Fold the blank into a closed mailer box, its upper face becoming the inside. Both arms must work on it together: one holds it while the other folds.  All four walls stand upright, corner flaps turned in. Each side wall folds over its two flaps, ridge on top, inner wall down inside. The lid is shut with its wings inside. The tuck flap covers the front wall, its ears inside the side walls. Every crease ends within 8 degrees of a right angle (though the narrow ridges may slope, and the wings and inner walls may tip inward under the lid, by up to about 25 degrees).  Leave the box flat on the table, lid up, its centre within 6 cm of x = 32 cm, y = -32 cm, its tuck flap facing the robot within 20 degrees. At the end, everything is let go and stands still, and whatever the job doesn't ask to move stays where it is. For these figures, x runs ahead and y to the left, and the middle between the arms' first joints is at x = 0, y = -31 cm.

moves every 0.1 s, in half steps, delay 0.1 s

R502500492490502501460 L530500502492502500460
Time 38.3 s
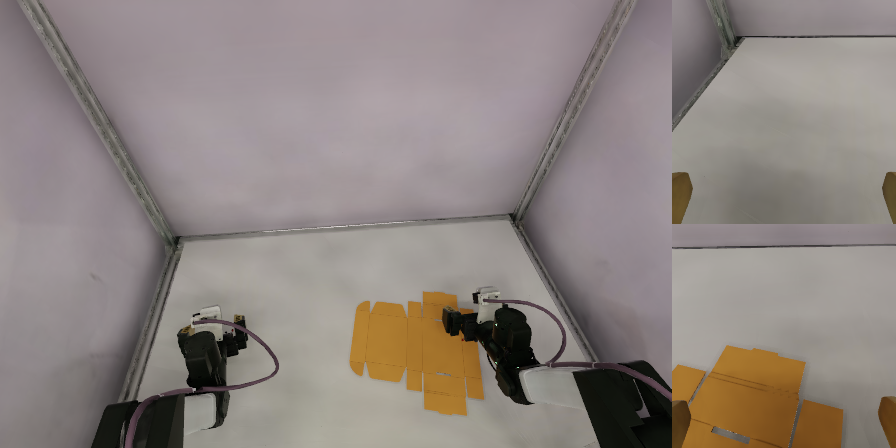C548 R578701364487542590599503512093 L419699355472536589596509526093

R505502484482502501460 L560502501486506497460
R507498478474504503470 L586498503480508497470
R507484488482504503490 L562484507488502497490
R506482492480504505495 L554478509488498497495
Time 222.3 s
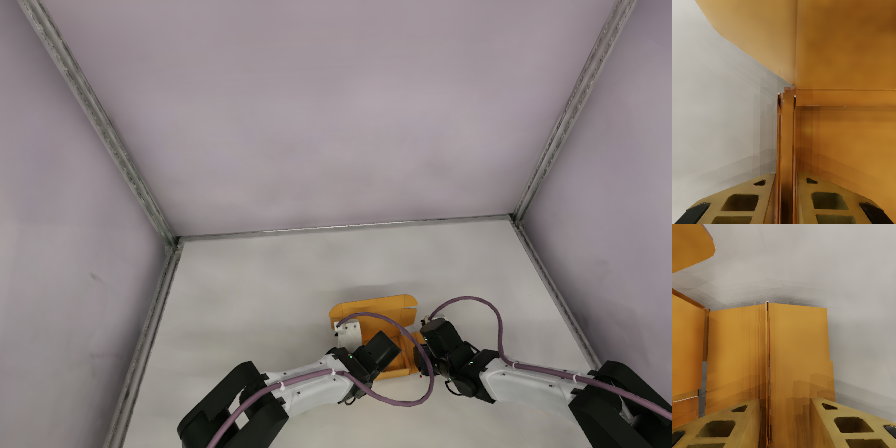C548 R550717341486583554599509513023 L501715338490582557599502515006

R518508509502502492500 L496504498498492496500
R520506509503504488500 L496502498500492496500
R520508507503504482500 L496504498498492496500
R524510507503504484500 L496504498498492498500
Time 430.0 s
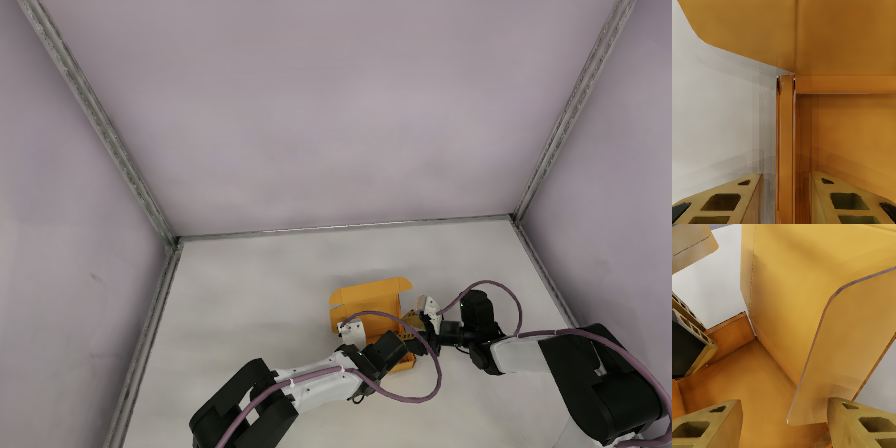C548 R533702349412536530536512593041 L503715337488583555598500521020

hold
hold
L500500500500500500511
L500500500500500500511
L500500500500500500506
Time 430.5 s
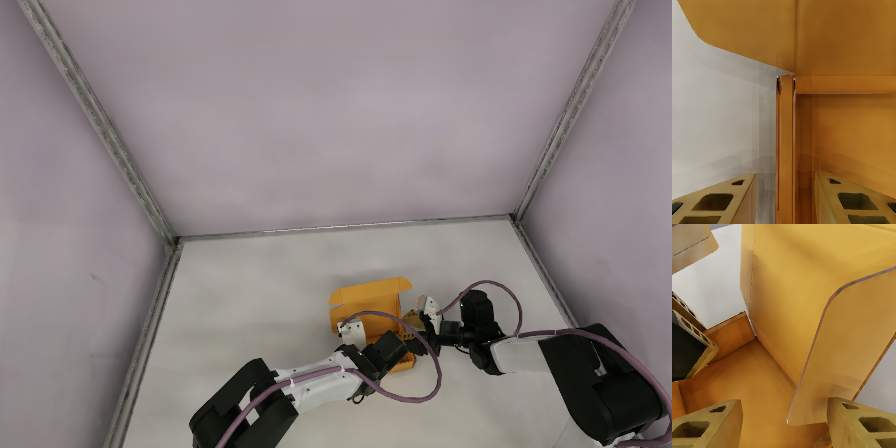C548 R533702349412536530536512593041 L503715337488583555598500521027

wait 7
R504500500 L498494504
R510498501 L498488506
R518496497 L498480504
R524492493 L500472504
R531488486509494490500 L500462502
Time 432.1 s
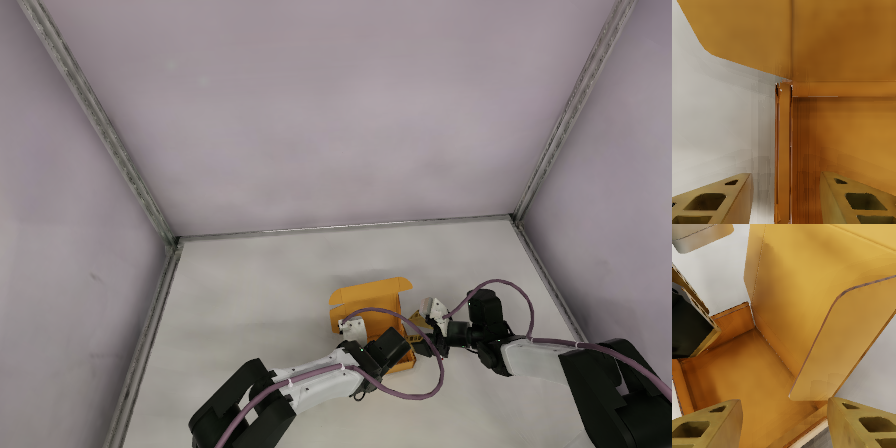C548 R537698347415541532535502593041 L503712337487583554598502521030

R510518466487504479500 L443436489504506494516
R511530479487502485500 L445452487504506496509
R511526483489502489500 L450472491508518494500
R507516486492500494500 L466488496513532491500
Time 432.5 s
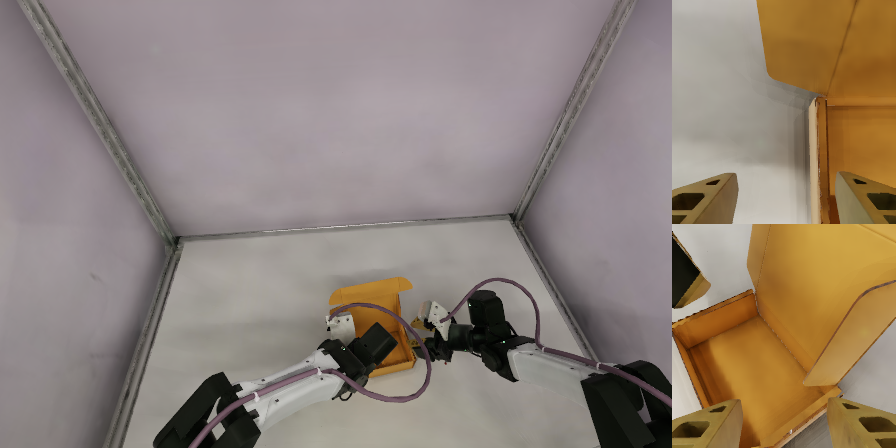C548 R538698344419549533538500593041 L497704336489582556598499520046

R499512482491512489500 L468494496519544485500
R491506479489524485500 L479480511525548479500
R485500481487534483500 L495468520531552474500
R486494491487544483500 L503464522534556472500
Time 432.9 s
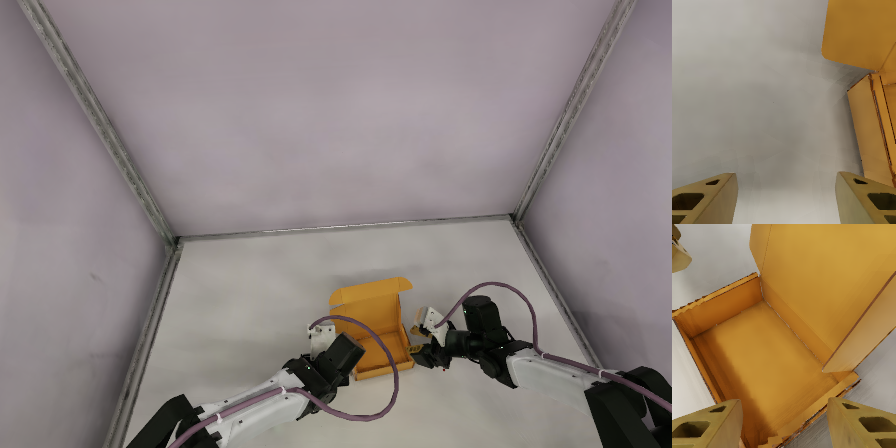C548 R537700341424555534541501591041 L487707333501581559600497504046

R494500498485550481500 L505464520536558472500
R500506498483554481500 L505462520536560472500
R502506500487560487500 L509460521538560472500
R502502506494566494500 L509456521540562470500
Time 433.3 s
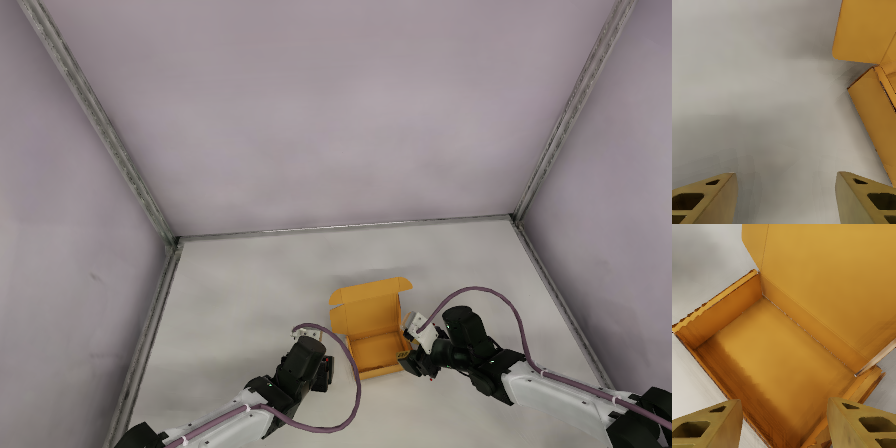C548 R532700337436564543556500583041 L481708334521574563598488482046

R499496512500568500500 L515456523542564470500
R501496514504570504500 L519454527542566470500
R501490520508572506500 L528452532544568470500
R499486522512574509500 L534462532544568472500
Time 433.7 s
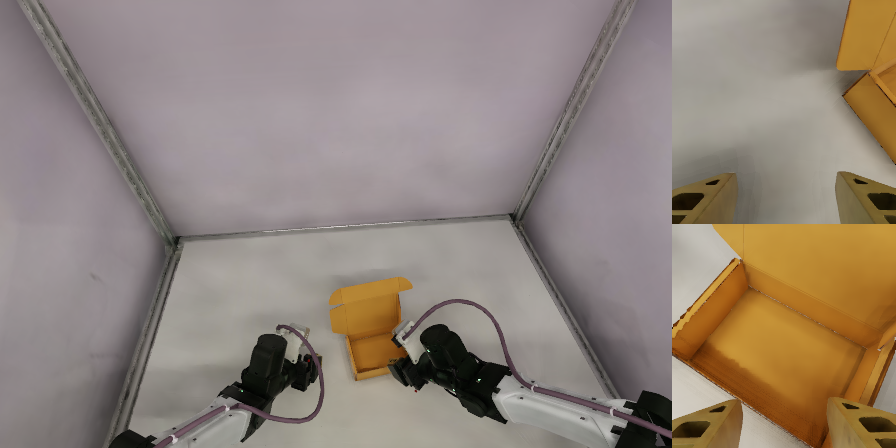C548 R530703334452568555574499567041 L477707338543564564590480461046

R501490522519570513506 L539468526541568474500
R501490524529566516506 L541464526543568474500
R502482530529552518500 L537452522541554478500
R505484526531548518500 L535442528543550478500
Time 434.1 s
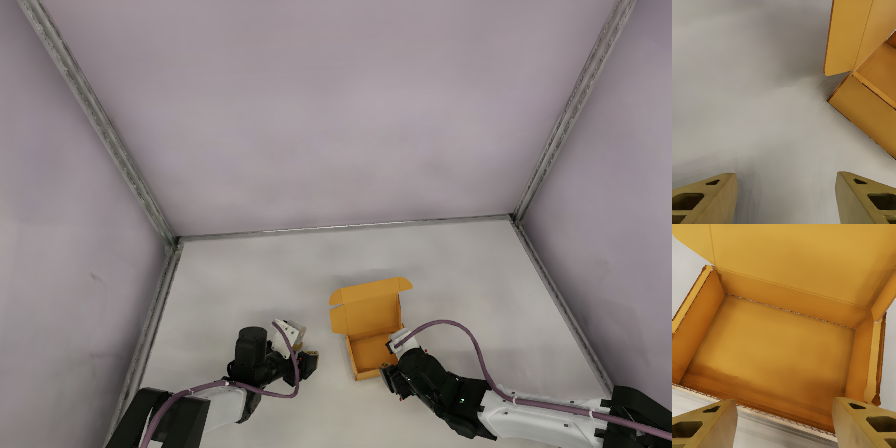C548 R528705332468565569589495546046 L478711341563554555575475439046

R505482524531544518500 L531442526541546480500
R497484516531540518500 L525454525537544480500
R501484516525532515500 L519462515531534486500
R503482516523532515500 L520464509529532486500
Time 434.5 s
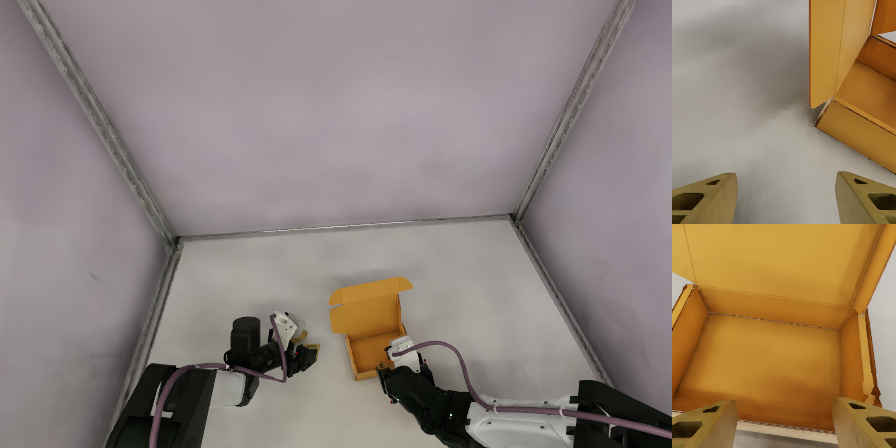C548 R528705332476557579594493533046 L480708345574544550564477426046

R503484514523532515500 L519464511529532486500
R500490508525532513500 L515468517529534484500
R498490508525532513500 L511472517529534486500
R501484512521526515500 L512472507525528487500
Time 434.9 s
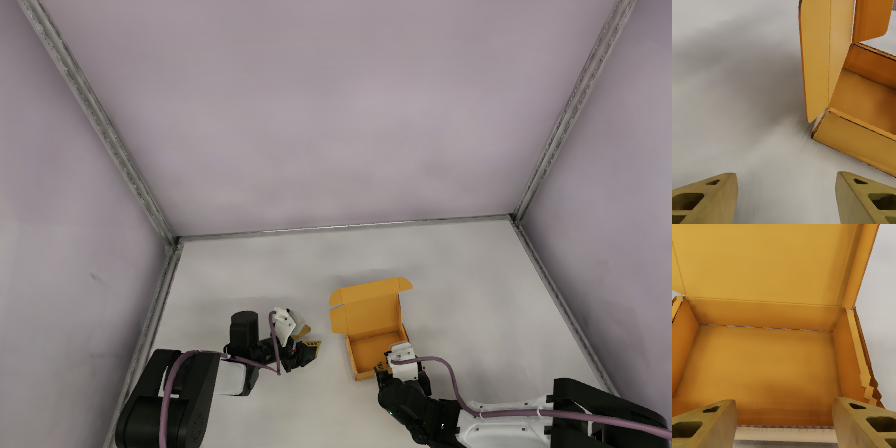C548 R527706332484549586597493522046 L481708348582537543553479418046

R501476516517522515500 L512470499521522491500
R499472518513516515500 L510472495516516493500
R497478516511512511500 L508474496514512493500
R495480514509510511500 L506476498514510493500
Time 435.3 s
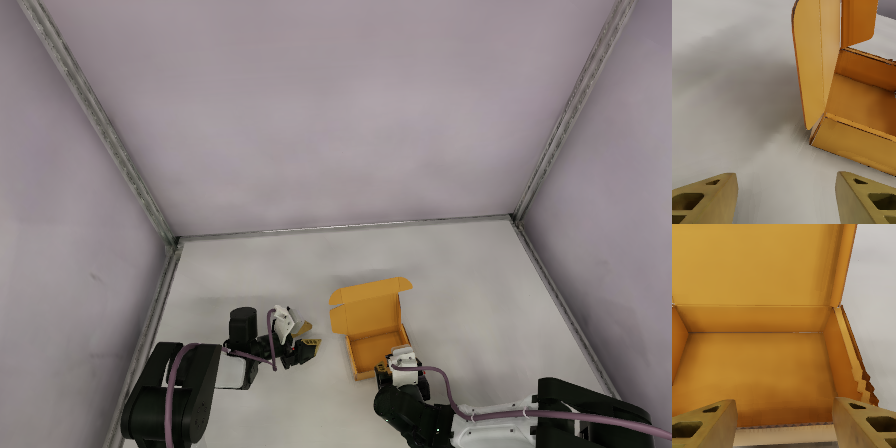C548 R528706332489545589599494516046 L482707349586533540547481414046

R493482514509510511500 L506478498512510495500
R493486512508508508500 L504482498510508495500
R494490508506506506500 L502488500508506496500
R494492506 L500492500506504498500
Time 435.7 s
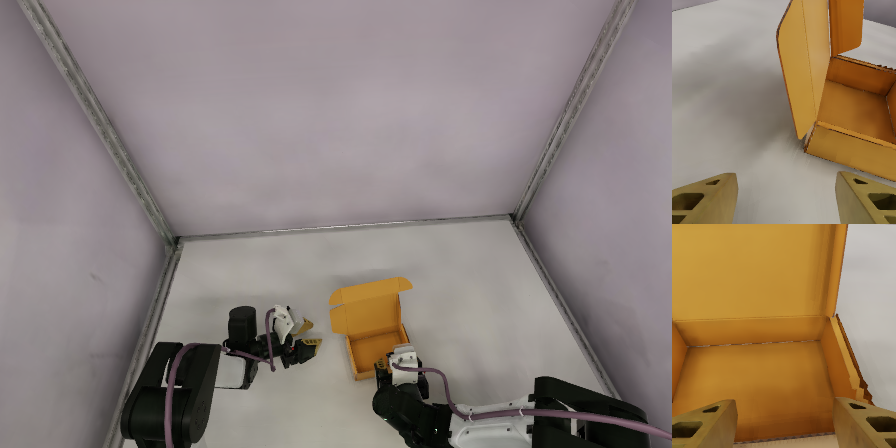C548 R528705333490542590599496512046 L483705349588530538544483412046

R496496502
hold
hold
hold
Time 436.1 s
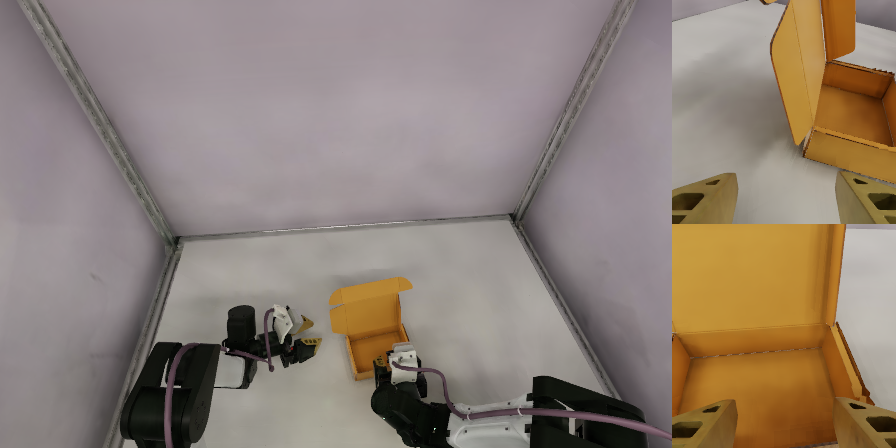C548 R527703334491540591599498510046 L483703348589528537542486410046

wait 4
R500506498498496498500 L516504505498498498500
R498512498498494498500 L532506508
R498518496498492498500 L545506512500498496500
R498522496498492498500 L553500515502498494500
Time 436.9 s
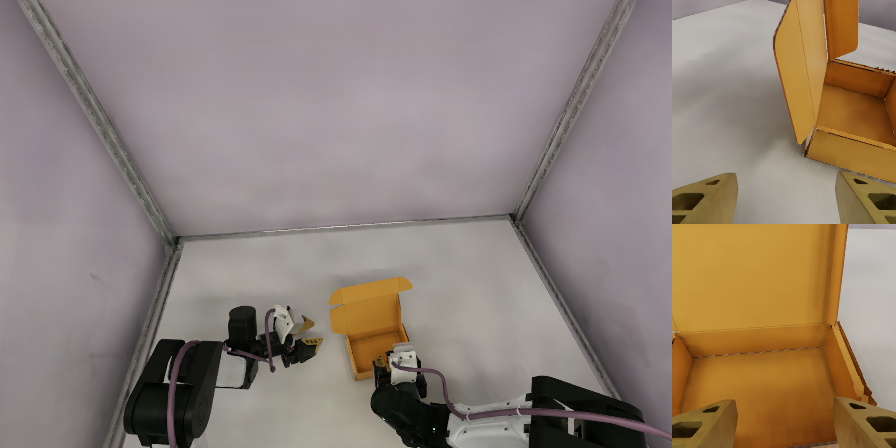C548 R527704334491540591599498511046 L483704349589528537542485410046

R500522494498492498500 L541494514502496496500
R504522492496492496500 L527492513502494496500
R506522492496492496500 L521490513502494498500
R506522492496492496500 L524494509
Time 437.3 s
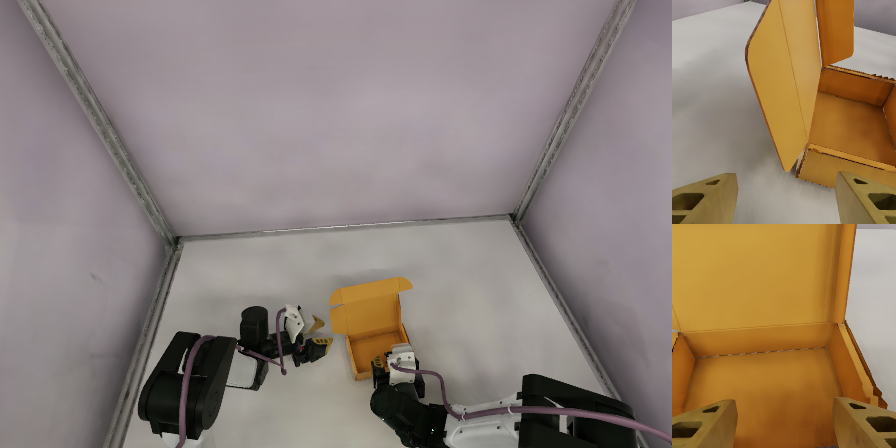C548 R526705334490539592599499511046 L490705350590526536540485410046

R506524492496494496500 L528498508
R506524492494494494500 L528498506
R506524492494494496500 L526500505
R506520492496494496500 L520498505498494500500
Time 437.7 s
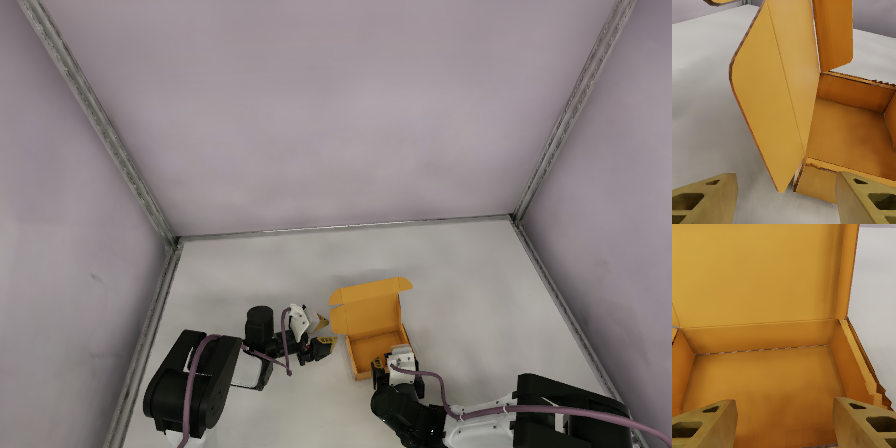C548 R526706334489539592599499512046 L493705350590525536540486409046

R506522492496494496500 L520500505498494500500
R508522492496494496500 L522498507498494500500
R508522492494494494500 L520498505
R508522492494494494500 L514498505
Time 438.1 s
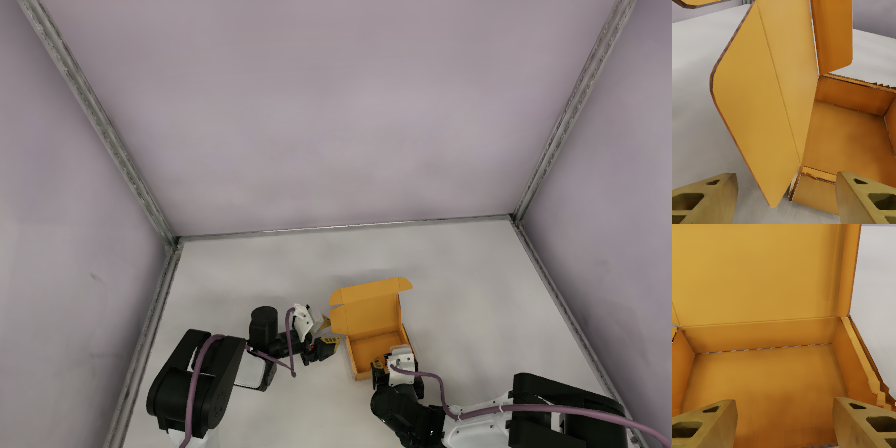C548 R526706334489538592599500512046 L495705350590525536540485410046

R508524492494494494500 L510498507
R508522492494494494500 L508498506
R508520492496494496500 L508498504
R508518492496494496500 L508500504
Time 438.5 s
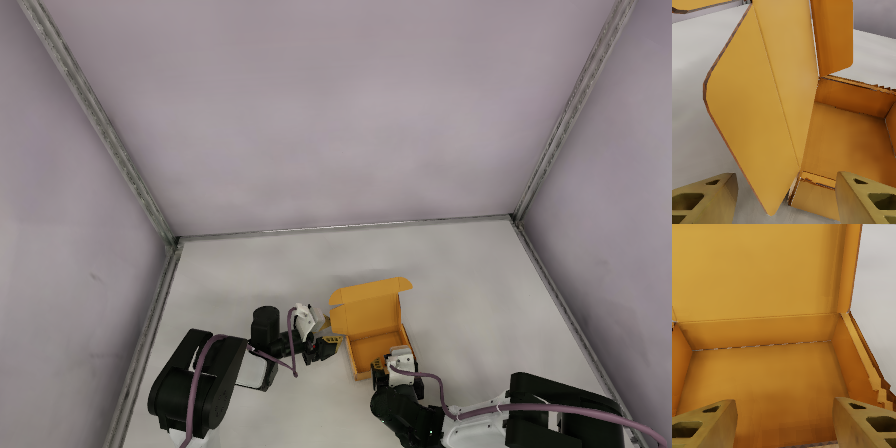C548 R526707334489539592599499512046 L496705350590525536541485410046

R508518492496494496500 L506500502
R508518492494494494500 L504500502
R506514494496496496500
R502508498
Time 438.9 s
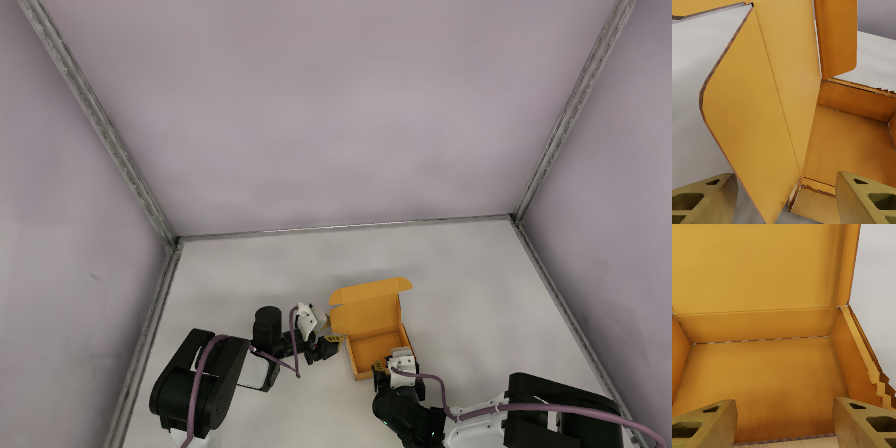C548 R527709333488540591599499513046 L496705351589525538542485411046

R502506498
R502502500
hold
hold
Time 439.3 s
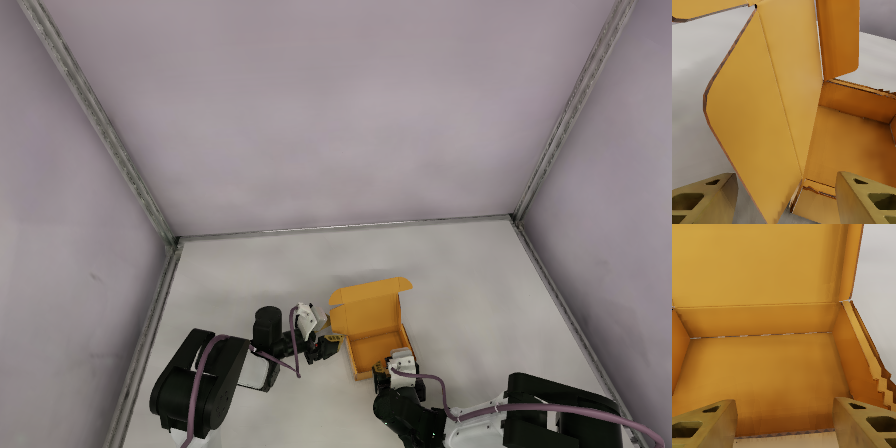C548 R527709333488540591599498514046 L496705351589525538543485411046

R502504500 L502502498
R502504500 L504502498
R502508500 L506502498
R502508500 L506502498
R502510498 L506500500
R502512498 L506500502
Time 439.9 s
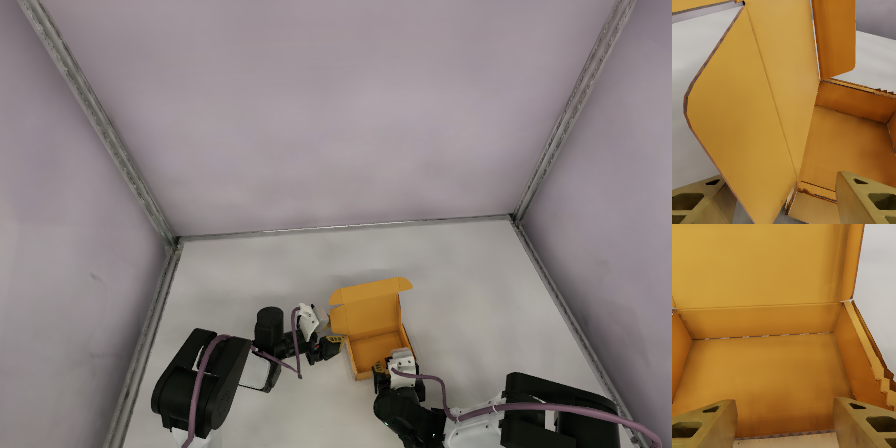C548 R527709333487540591599499514046 L497705351589526538542485411046

R502514498 L504500502
R504516498
R506516498496500494500
R506516496496500494500
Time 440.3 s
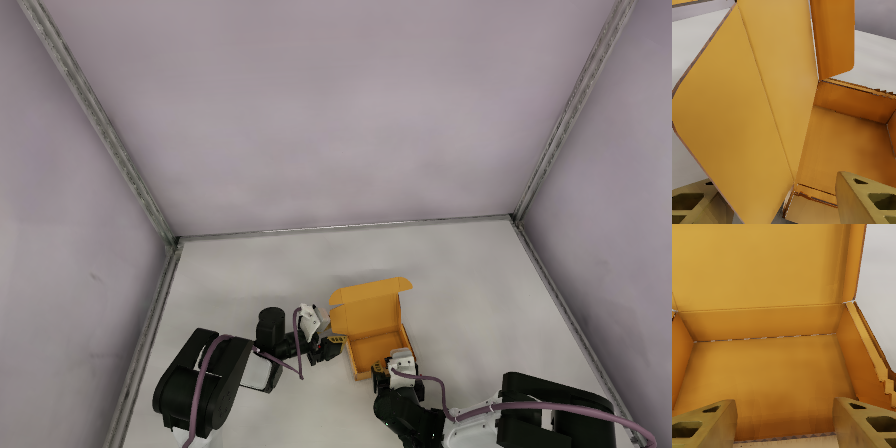C548 R526709333487539591599500514046 L498705350589526537542485411046

R506516496496500494500
R506516496496498494500
R508516496496500494500
R506516496496500494500
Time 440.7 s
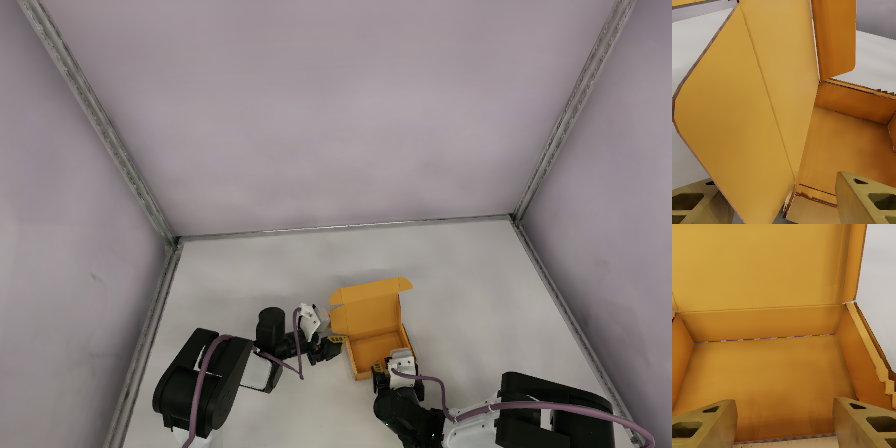C548 R526709333487538591599500514046 L498705350589526538542485411046

R506514494496498494500
R506514496496500494500
R506514496494498494500
R506514496494498494500
R506514496494498494500
R506512496496500494500
R504512496496500494500
R504512496496498494500
R504512496496500494500
R506510496496500494500
R504510496496500494500
R506512496496500494500
R506512496496500494500
R506510496496500494500
R506510496496500494500
R506510496496500494500 L502506494504498502500
R506512496496500494500 L507510486508498502500
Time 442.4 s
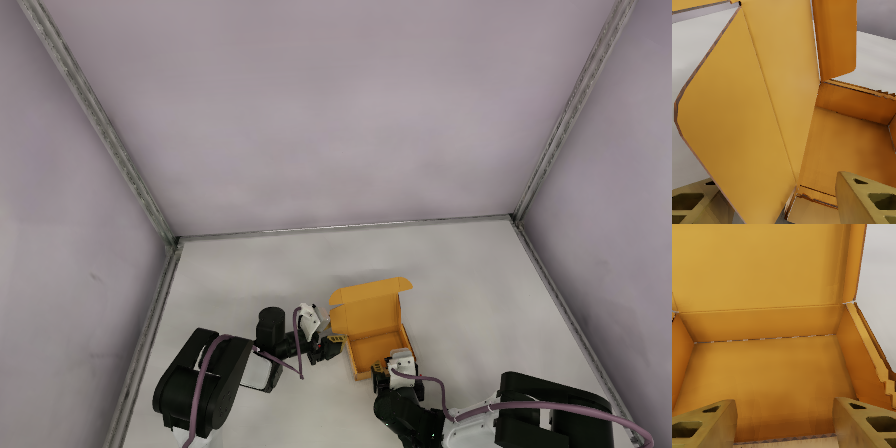C548 R526709333487538591599500514046 L498705351589525538542485411046

R506510496496500494500 L505510484506494502500
R506510496496500494500 L503510478504490502500
R506512496496500494500 L497508480500486502500
R506510496496500494500 L497504482500482502500
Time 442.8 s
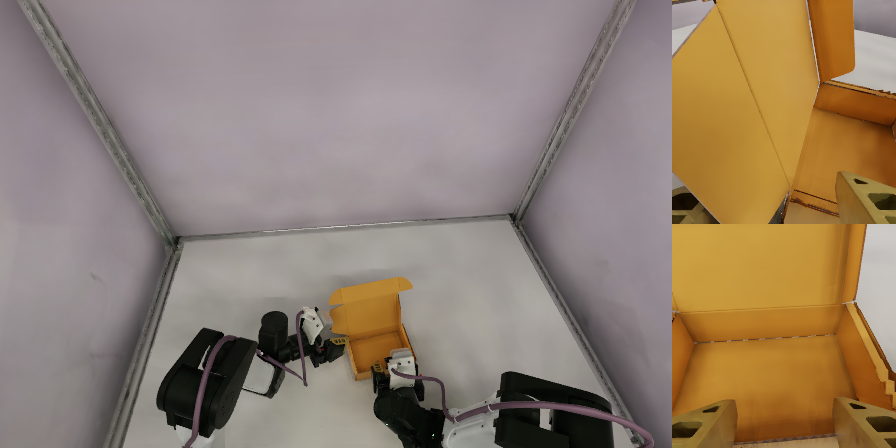C548 R526709333487538591599500514046 L500705350588525540544488411046

R506510496496500494500 L497498486498478502500
R506512496496500494500 L497492486498478504500
R506512496496500494500 L497482488500476504500
R506512496496500494500 L496472492502476504500
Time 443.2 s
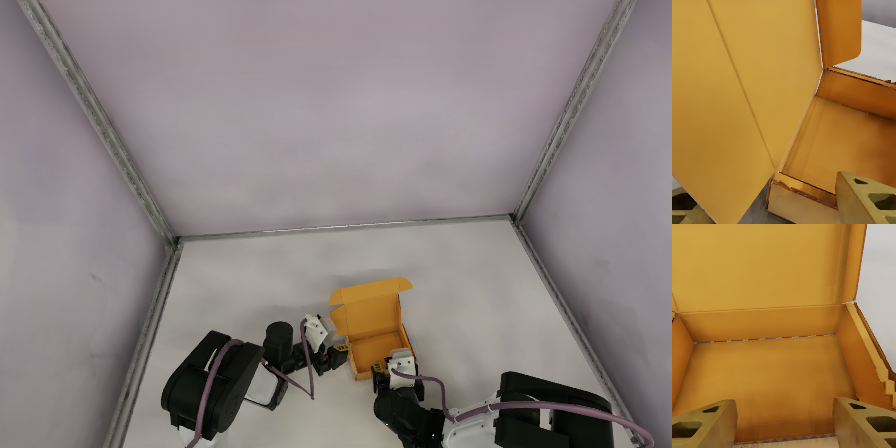C548 R526709333487538591599500514046 L500709347583529547552487416046

R506510496496500494500 L496468492502476504500
R504510496496500494500 L496472492502478504500
R504512496496500494500 L495480488498482506500
R506512496496500494500 L495488486494484508500
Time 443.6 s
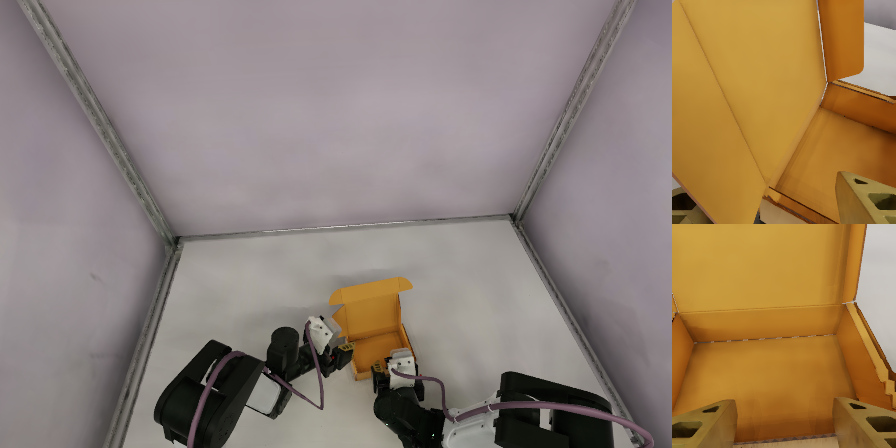C548 R526709333487538591599500514046 L502705346578529555560489420046

R506510496496500494500 L493492484494488506500
R506512496496500494500 L495494482494492504500
R506512496496500494500 L493498482494494504500
R506512496496500494500 L495498482496496504500
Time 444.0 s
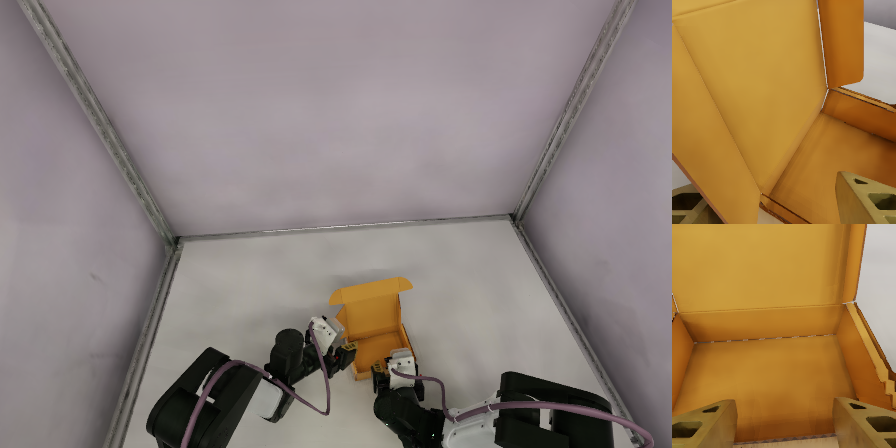C548 R526709333487538591599500514046 L503704346575531558563490423046

R506510496496500494500 L497492482
R506510496496500494500 L499490484
R506512496496500494500 L501492484
R506512496496500494500 L501492484
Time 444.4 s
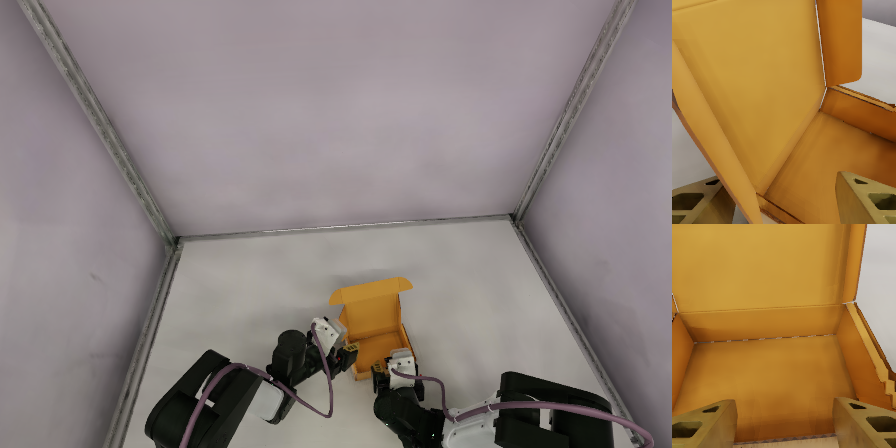C548 R526709333487538591599500514046 L503703345575532558564490424046

R506512496496500494500 L501492484
R506512496496500494500 L501492486
R504510496496500494500 L501490486
R504510496496500494500 L501490488
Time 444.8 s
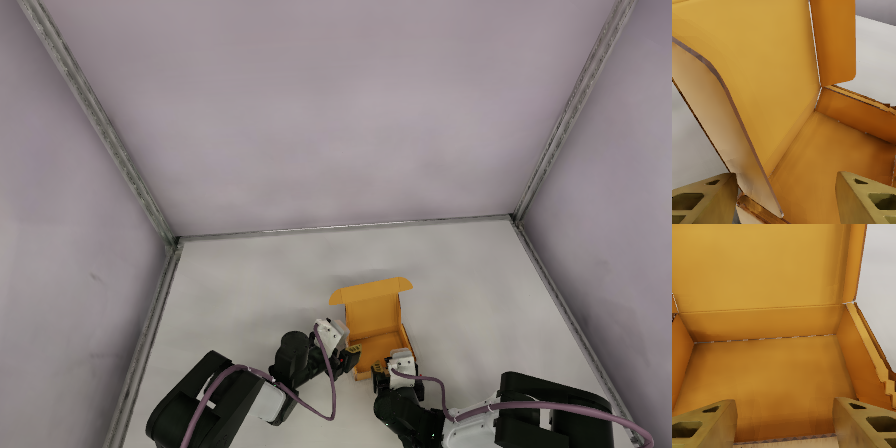C548 R526709333487538591599500514046 L505704344575532558564490424046

R506510496496500494500 L501490490
R506512496496500494500 L499488490
R506510496496500494500 L498488492
R506512496496500494500 L496488492
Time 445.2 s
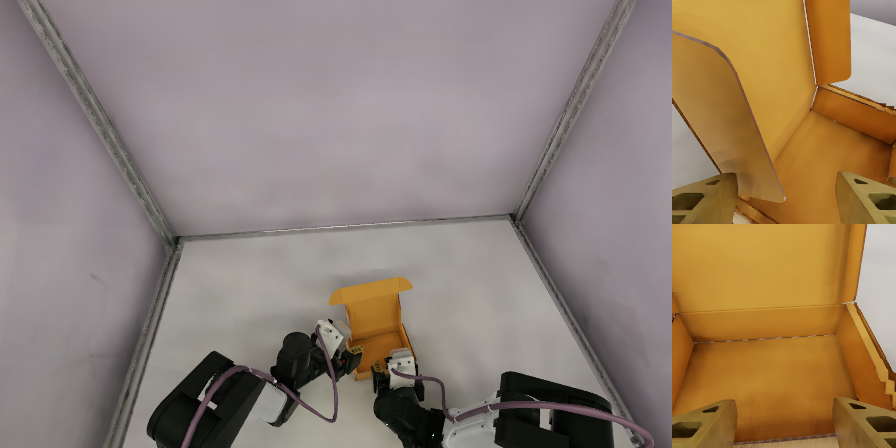C548 R526709333487538591599500514046 L506704343575532558564489424046

R506512496496500494500 L496488494
R506510496496500494500 L494486494
R506510496496500494500 L496486494
R506512496496500494500 L496488494
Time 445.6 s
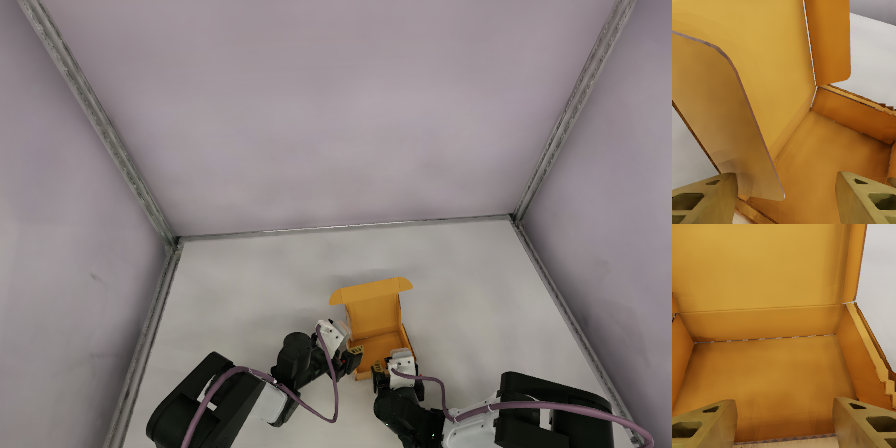C548 R526709333487538591599500514046 L506704343575533558564489424046

R506512496496500494500 L496498492
R506510496496500494500 L496508492
R506512496496500494500 L496510494
R506512496496500494500 L498504498
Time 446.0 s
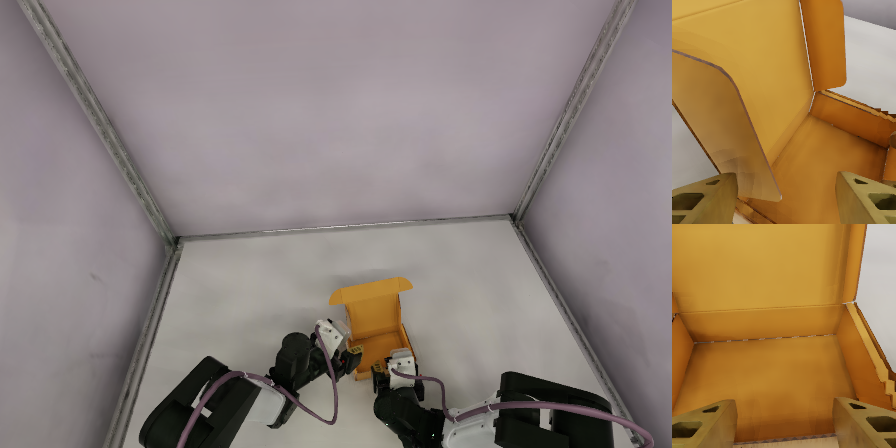C548 R526709333487538591599500514046 L506702343574532558564490424046

R506512496496500494500
R506512496496500494500
R506512496496500494500
R506510496496500494500
R506510496496500494500 L502498500
R506512496496500494500 L502498502
R506510496496500494500 L504498502
R506510496496500494500 L504498502
R506512496496500494500 L506498502
R506512496496500494500 L506498502
R506510496496500494500 L506498504
R506510496496500494500 L506498504
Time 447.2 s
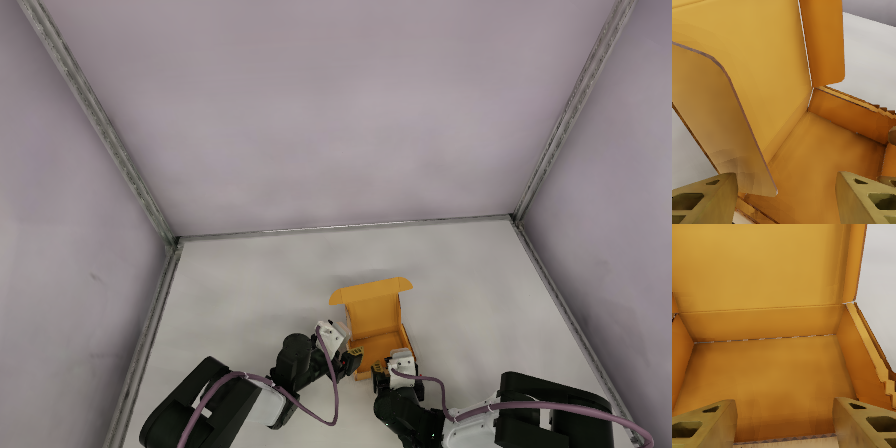C548 R526709333487538591599500514046 L506702342574533558564489424046

R506512496496500494500 L506498504
R506512496496500494500 L508498504
R506510496496500494500 L508498506
R506510496496500494500 L506498506
R506512496496500494500 L504498508
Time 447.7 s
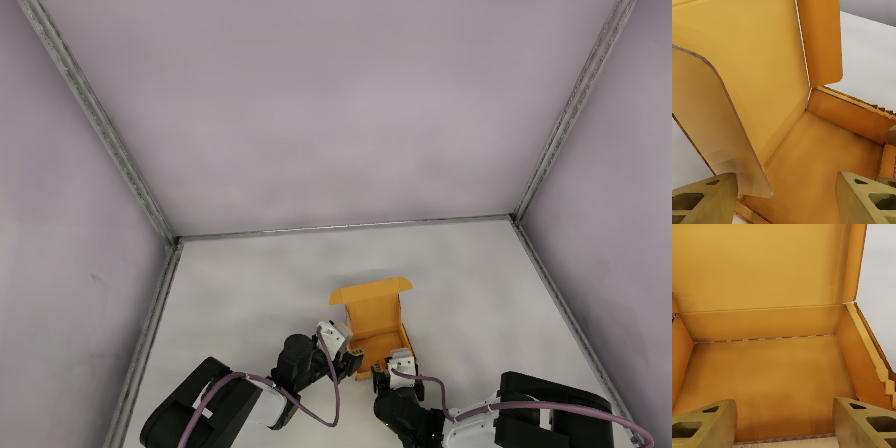C548 R526709333487538591599500514046 L506702342574533558564489424046

R506512496496500494500 L504498508
R506510496496500494500 L504498508
R506512496496500494500 L504498506
R506512496496500494500 L504498506
R506512496496500494500 L504500504
R506510496496500494500 L502504502
